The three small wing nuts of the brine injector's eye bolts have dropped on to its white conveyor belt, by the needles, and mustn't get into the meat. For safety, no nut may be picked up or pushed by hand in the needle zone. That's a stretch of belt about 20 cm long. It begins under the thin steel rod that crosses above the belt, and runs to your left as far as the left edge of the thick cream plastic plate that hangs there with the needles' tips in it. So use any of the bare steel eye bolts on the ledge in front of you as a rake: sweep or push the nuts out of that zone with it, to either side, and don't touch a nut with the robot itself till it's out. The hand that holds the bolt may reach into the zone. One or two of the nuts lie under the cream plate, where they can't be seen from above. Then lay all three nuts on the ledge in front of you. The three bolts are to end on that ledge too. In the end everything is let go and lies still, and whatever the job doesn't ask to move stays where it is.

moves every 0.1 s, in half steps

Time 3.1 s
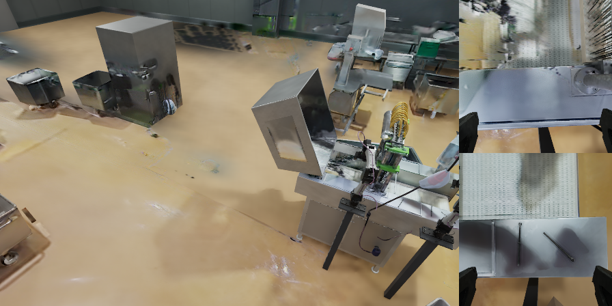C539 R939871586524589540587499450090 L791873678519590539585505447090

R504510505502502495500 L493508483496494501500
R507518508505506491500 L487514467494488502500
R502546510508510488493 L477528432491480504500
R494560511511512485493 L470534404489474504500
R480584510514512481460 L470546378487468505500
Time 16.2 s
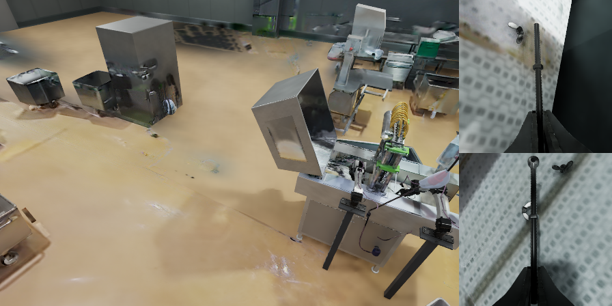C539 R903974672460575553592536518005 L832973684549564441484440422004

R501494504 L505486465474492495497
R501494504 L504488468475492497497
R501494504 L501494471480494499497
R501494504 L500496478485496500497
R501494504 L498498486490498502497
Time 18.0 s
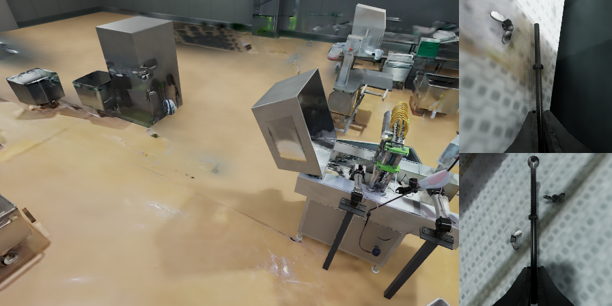C539 R903975681459573555591534522005 L835979676552552432487427433004

R478572477490496506496 L507522523508496503497
R482556481491496506496 L512524534510488503497
R488546487494504507496 L513524549511480500497
R494544491496512506496 L516526560514476498497
R494546490494518507496 L515526574518472497497
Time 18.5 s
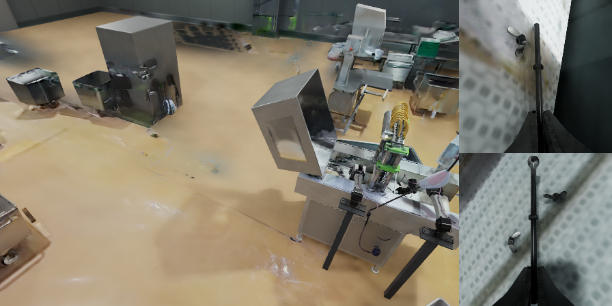C539 R902978681459573555591535522005 L838979679555551434493424435004

R494550485491520506496 L517528586526470494497
R493546483491522506496 L514528598532468494497
R497538488493524505496 L511530612538468493497
R501532493495526504496 L505532623545470493497
R504522499499528503496 L502530628547470494497
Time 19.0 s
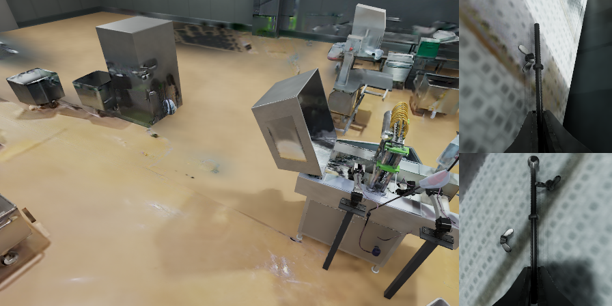C539 R902982680464572559592537510005 L841979688568549446507422438004

R509520496496532501496 L496530624545472495497
R513518495494536502496 L493530621544472497497
R517518495493540503496 L489530621543474500497
R520518492493542503496 L483530619542474502497
R524518490493542503496 L479532619542474507497
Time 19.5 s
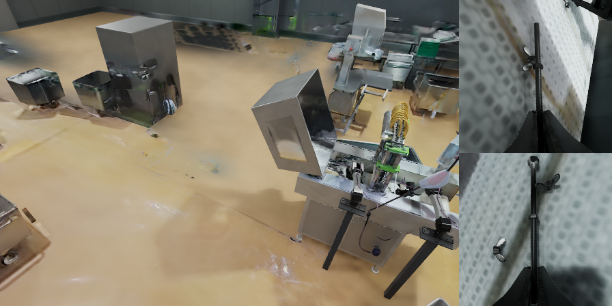C539 R902982680474572564592538495005 L842978700577550459515424436005

R525520488493542505496 L474530618542474509497
R500500500500500500496 L500500500500500500497
R500500500500500500496 L500500500500500500497
L496502491
L495504504
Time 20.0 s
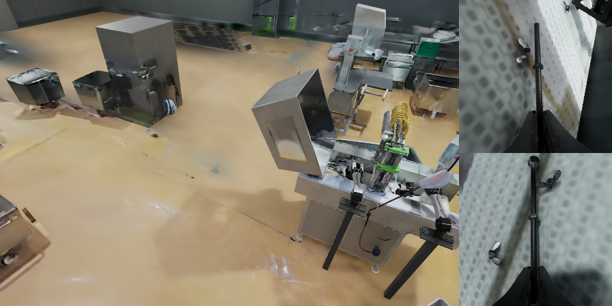C539 R904982680479572566592538488005 L841978700577549459517422440005

L497504508506500500497
L497504510506500500497
L497504510508500499497
R493514488494488502496 L489524537534506504497
R487528477490476502496 L482544561559512506497
R496524484492490501496 L484538578554502506497
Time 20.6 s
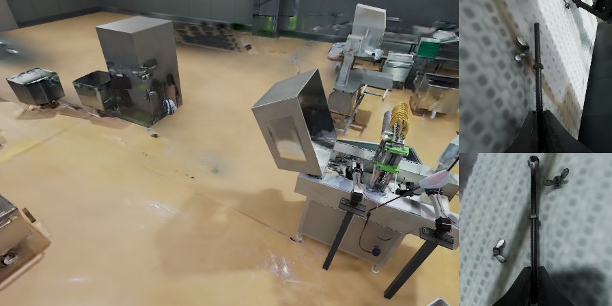C539 R902981680476572565592538491005 L841978700577549460516424437004

R507522491496512501496 L487532591550492506497
R517526489496526501496 L484528604543484506497
R521526487496534501496 L478528610542478507497
R529522486497536503496 L471528611539478510497
R534522482495536504496 L468526608536476514497
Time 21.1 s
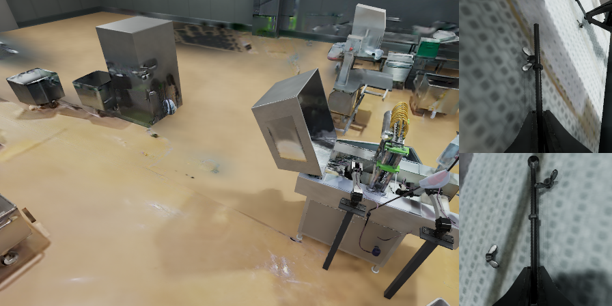C539 R905982680482571568590540482005 L840979711580552471520431430004

R542522475493532505496 L468526597532478515497
R550524469491528506496 L470524586525480514497
R552524464491518506496 L469520579522482513497
R562526462491512504496 L470516575520482511497
R560526461491506504496 L476498559516486508497
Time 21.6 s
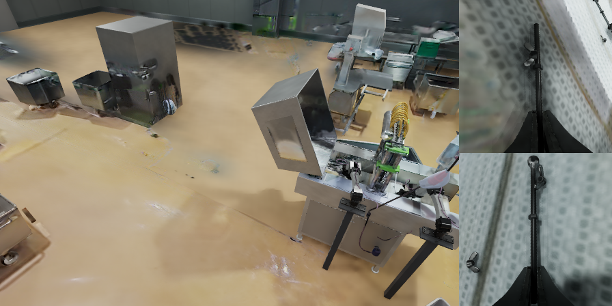C539 R913982677488571570586542472005 L837980721581557483528437427004

R551528460490502502496 L486480546514490507497
R530514466490498502496 L492460538517494500497
R514500471490498502496 L493440535521496494497
R508480477494498500496 L487436527522496491497
R510462487500496500496 L486430523521494487497
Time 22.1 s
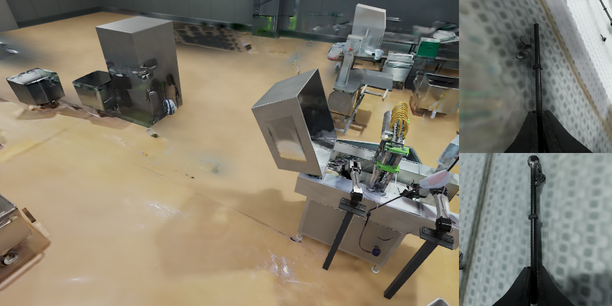C539 R919981674489572568586541470005 L835980720581557483530437428004

R529454486509496496496 L492432533523496487497
R545456482517496495496 L501432545525498488497
R552474468515498494496 L508436553526498490497
R549488465513500495496 L509438548524498490497
R528494478509498496496 L508438546522498491497
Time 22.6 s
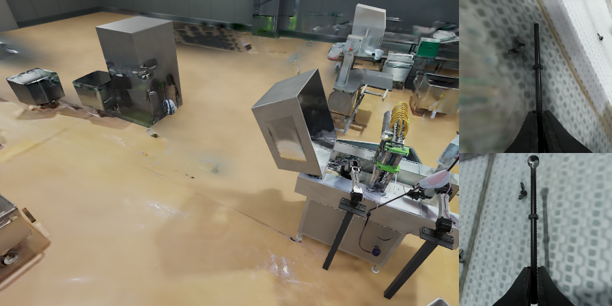C539 R927975668491570571586541470005 L833978719582555486529438427004

R509492494509496496496 L506438543520498492497
R500486506509494496496 L508444540519498493497
R497488508507494497496 L503460529510498494497
R498490505506496498496 L500486511
R498492505506496498496 L497508497
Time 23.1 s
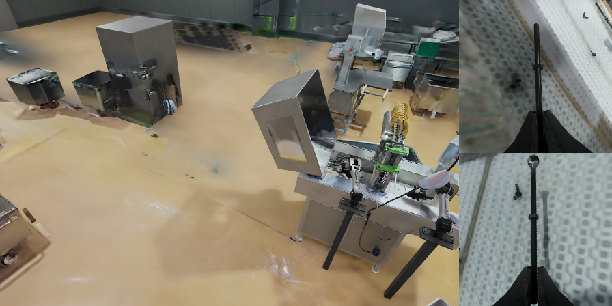C539 R929975668491568572587541471005 L834969725585553492527444422004

R497492503506498500496 L498514494
R499496503 L500514494
L500514494
L500512494
L500512494
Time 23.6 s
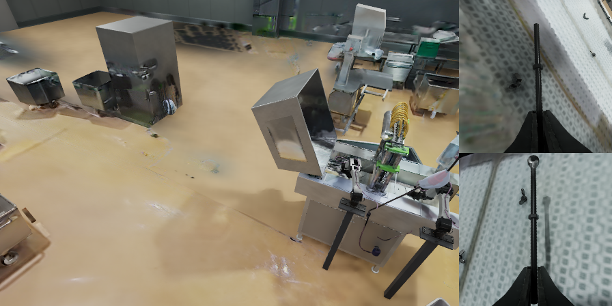C539 R929973669491566574587542473005 L834969725585553492527443422004

L500512494
R499504498 L500512494
R499504498 L500512494
R499504498 L500512494
R501504497 L500510496
R501504497 L499506498
R499504498
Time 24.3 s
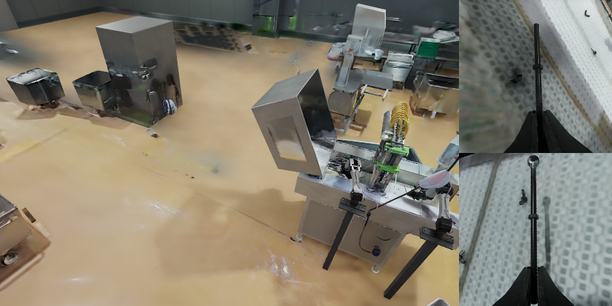C539 R929973669491566574587542474005 L834971724584553491528442423004

R499504498
R499504498
R499504498
hold
R476506488491488510496
R455508479484478519496
R419496475480464532496
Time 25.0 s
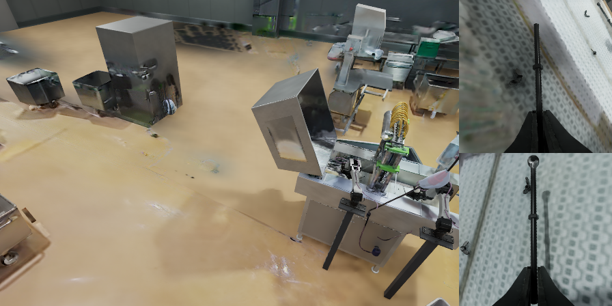C539 R926974667486568572586544475005 L834971724584553491528442423004

R395478480479452539496
R372464487487444542496
R351458489492440544496
R350474481498444542496
R359494471498450538496
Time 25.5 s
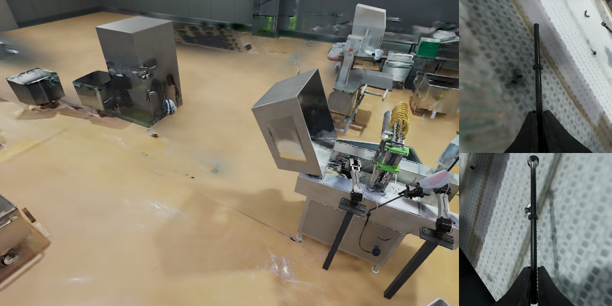C539 R903971667449564557577563498005 L834971724584553491528442423004

R395514469498464527496
R427532469495474519496
R458540472492484512496
R475540476492490507496
R485534480491494506496
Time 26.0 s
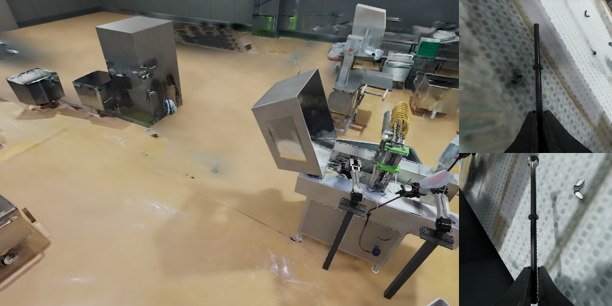C539 R891971665437559551572569508005 L834971724584553491528442423004

R490528485493494505496
R491528484493496505496
R491528484493496505496
R491528484493496505496
R495520487495498504496
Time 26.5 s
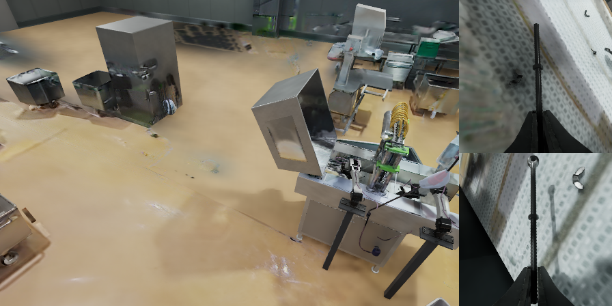C539 R890974664436559549570571508005 L834971724584553491528442423004

R498508494
hold
R499496503
R501496502
R501496502
R501496502
R501496502
R501496502
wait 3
R499510509
R497524514501498502496
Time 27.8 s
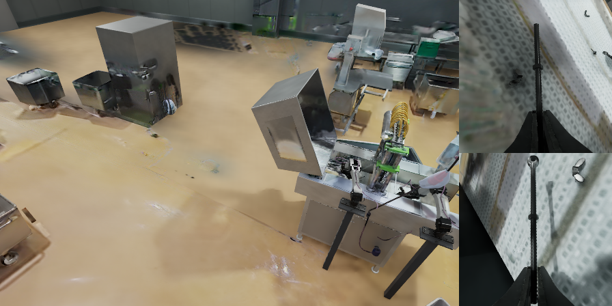C539 R890975663435558548570571508005 L834971724584553491528442423004

R497542520
R497560519
R493568503494498502496
R491564495494498502496
R491542495
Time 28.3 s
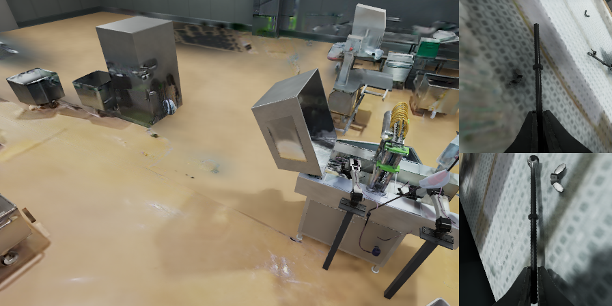C539 R890982667434557549569572510005 L834971724584553491528442423004

R494528491
R495526487493500499496
R495526487491500499496
R509526494493508499496
R524526501496516495496
R542526502496524489496
R556528501496528480496
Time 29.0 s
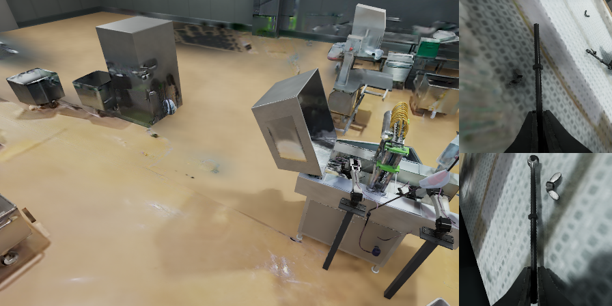C539 R891983669435556552570571511005 L834971724584553491528442423004

R569528496494530474496
R581524493492534469496
R591520489489534461496
R599522488487534458496
R598522486486532456496
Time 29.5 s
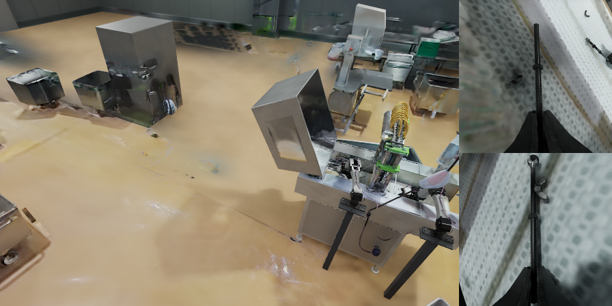C539 R900983669449561560579561506005 L834971724584553491528442423004

R594522481486528456496
R588522477486524456496
R585522474486522456496
R580522474486520460496
R577522471485518463496
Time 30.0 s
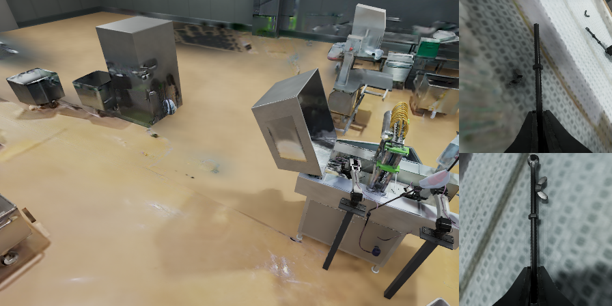C539 R909983668465569564589545500005 L834971724584553491528442423004

R567510473485516469496
R558500472483514474496
R549478478488512481496
R541458484491510489496
R552448485503508490496
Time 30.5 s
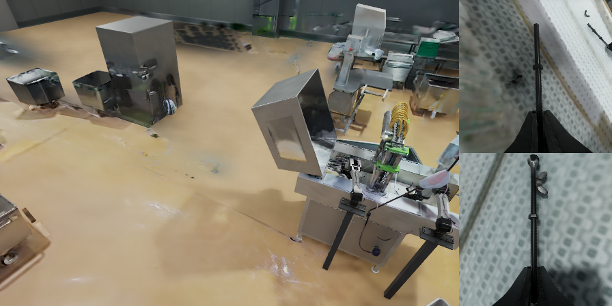C539 R916981665474574562593536495005 L834971724584553491528442423004

R565440491513504490496
R574444492518506491496
R573444494518506491496
R550448506519502493496
R526450516517498493496
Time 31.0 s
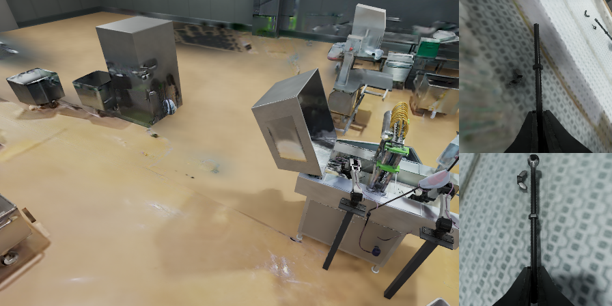C539 R927979660479573565593535491005 L834971724584553491528442423004

R511452522515498494496
R506454521512498493496
R507456519510498494496
R507456519510498494496
R507460519510500494496
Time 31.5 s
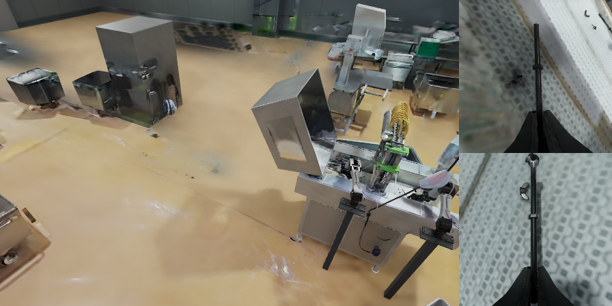C539 R928977661479571567594534493005 L834971724584553491528442423004

R505474513507500497496
R501492504
R499506496
R498510494
R499508496
R499508496
R499508496
R499508496
R499508496
R499508496
R499506496
R502494488493506499496 L494486496505502502497
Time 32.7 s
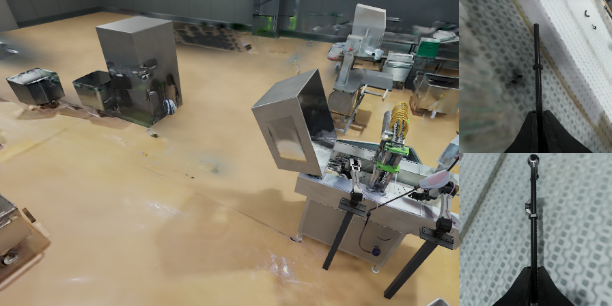C539 R929972663480569570594533494005 L834971724584553491528443423004

R505482481490510496496 L488472492508502503497
R510446466484518493496 L475438482514504507497
R518402460484526487496 L464402480521504509497
R522356448488534481496 L445362475530502510497
R523336435488538477496 L431344468536500509497
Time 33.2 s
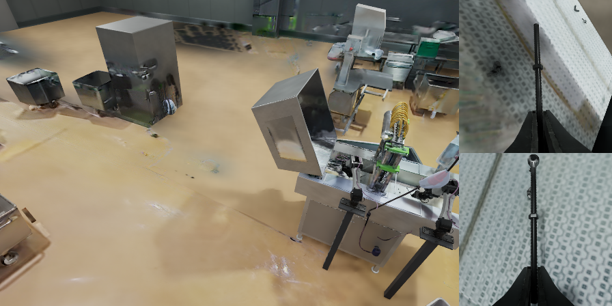C539 R928959653490576565595527483005 L828958718582557493528449419004

R515346403486542476496 L414350448538498513497
R508366382482544477496 L408366438538496515497
R501396353480546478496 L399392422539492517497
R498416339480548478496 L393408412539490517497
R494442325482548477496 L389432401540486518497
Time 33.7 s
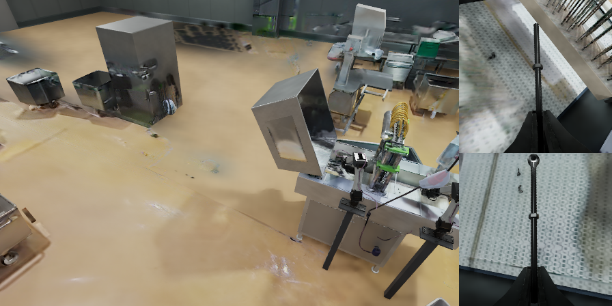C539 R924931629514578561592512463005 L809931702577563511537470412004

R494458319485548478496 L385448398542482520497
R496484314487546477496 L388478388541478522497
R497504311489546478496 L390500383540476525497
R499524332490542480496 L405526392536476524497
R502536350493538481496 L420540403531478522497
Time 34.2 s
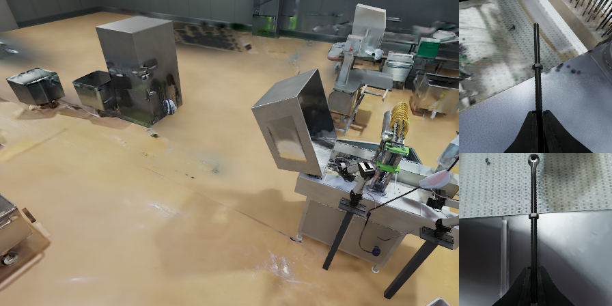C539 R917928595533577554584501446005 L787928677565566538555495416004

R507538389497532486496 L441546429525482520497
R509536416498526490496 L457546446518486519497
R514532454500520494496 L474544474513492516497
R513532478499514498496 L483546490507496517497
R516532491497512499496 L489544500503498512497
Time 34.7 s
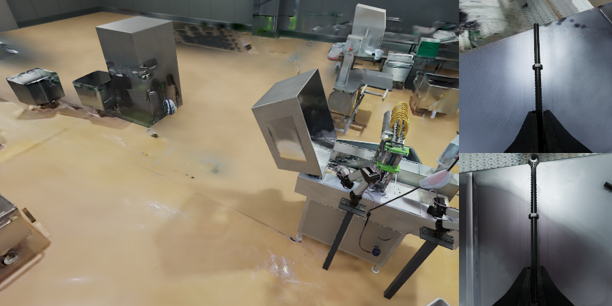C539 R916936582539577551580499440005 L780936669556568548561506421004

R516528502501510497496 L494544500501498508497
R515526500499510498496 L500540494498500505497
R514526497499510498496 L502538488497500503497
R514512498503510497496 L503526490
R510510494499508498496 L503518492
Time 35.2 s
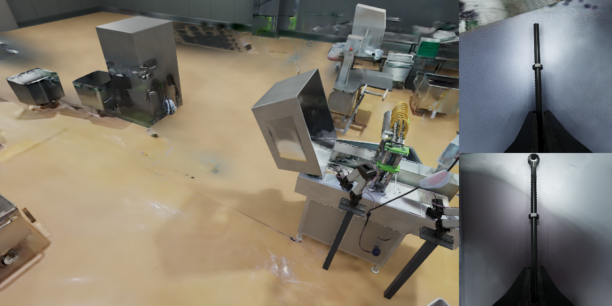C539 R916941582539578549580498440005 L780941669554569548562506422004

R510508487497508499528 L503514490499500503529
R510506487497508497528 L504514488496500501529
R510506487497508497519 L503514486496500501519
R511504489497508497500 L505514485
R509498479491508499500 L505504476489500500500
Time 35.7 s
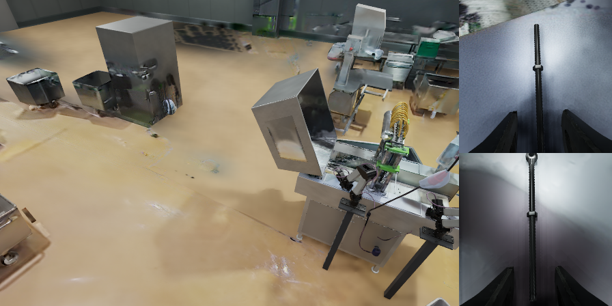C539 R916942582539578548579498439031 L780941669554568549561508422032

R507492469487508499500 L508496467484500498500
R502478467487506499500 L503482464484500498500
R500464472490504497500 L497468471488502498500
R496450491499502496500 L489460489497500499500
R495446504505502496500 L483456505504498500500
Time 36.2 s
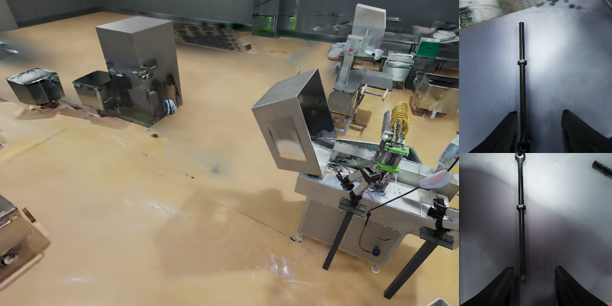C539 R916937578540580545578496437031 L780938665554571546561504421032

R497464503 L487468505
R503478501 L495478504
R506486498 L499484503
R505484502 L499484507
R505482507 L497482508
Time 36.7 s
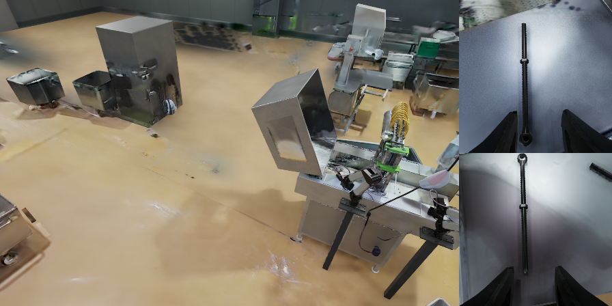C539 R915935578540580544577496437031 L779937664553571545561504421032

R505482507 L497482510
R504484509 L497484510
R502488506 L500488506
R501494504 L501494504
L503496501
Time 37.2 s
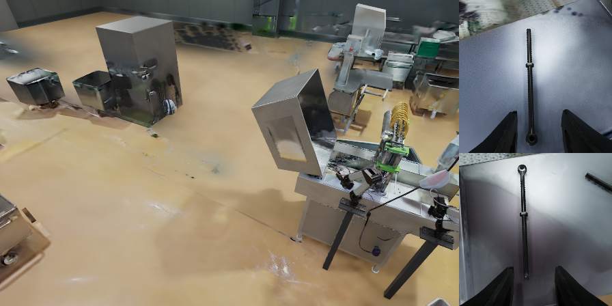C539 R916933579542579545577496436031 L778935666554570547562505421032

hold
hold
hold
hold
R499492518503496501500 L505492513500504500500
R498482533504492500500 L513484527497506499500
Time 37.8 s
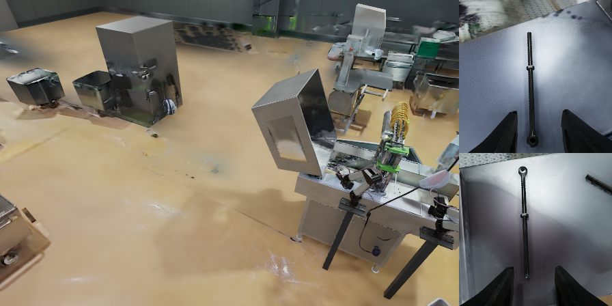C539 R916933579542578546577496436031 L778934666554570547561505421032

R499466567507488501500 L531472554497514499500
R500458595509484501500 L548468571494518496500
R504454632512480502500 L569470595492524497500
R505454657513476501500 L583474615494524496500
R510466675515472500500 L599492626495524498500
